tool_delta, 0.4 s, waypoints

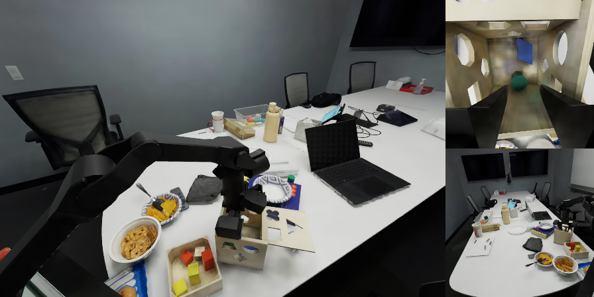R 25 446 308, 5 100 -7, -23 -6 -97, 44. Camera 567, -1 52 85, 100 3 0

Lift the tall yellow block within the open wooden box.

R462556454508508477501
